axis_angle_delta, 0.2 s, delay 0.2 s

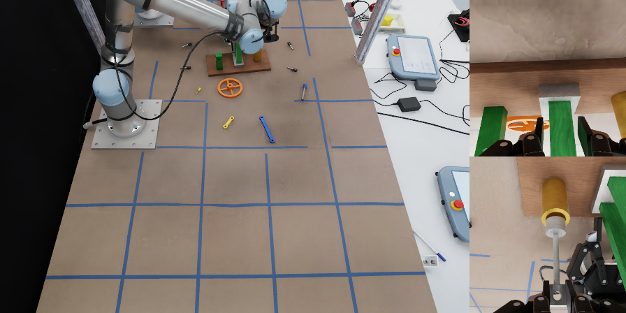R 538 4 181, -9 66 -75, -99 -13 0, 20. L 445 12 62, 11 -73 -67, 99 13 2, 38. Camera 426 -1138 1018, 0 51 -86, 100 -1 0

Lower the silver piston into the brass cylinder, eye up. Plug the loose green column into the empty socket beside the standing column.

right position: 0.2 -2.0 -0.5; rotation: 0.99 0.16 0.00 12.0; gripper: 0.0
left position: 0.0 0.0 0.0; gripper: 3.8
